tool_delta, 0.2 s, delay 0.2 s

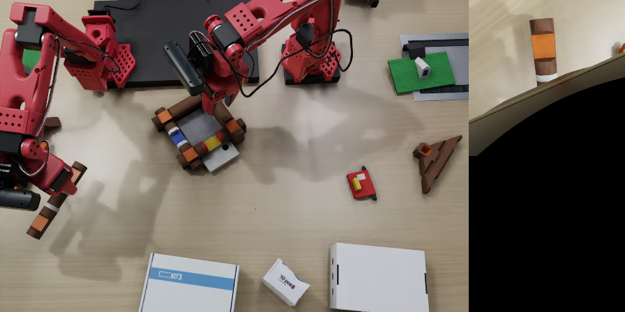R -269 594 177, 0 100 -1, -85 0 52, 20. L -28 570 309, -5 100 -4, 84 6 53, 29. Camera 641, -1 93 36, 100 1 0

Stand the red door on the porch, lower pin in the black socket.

R468469494500500478487 L452502500520493507499
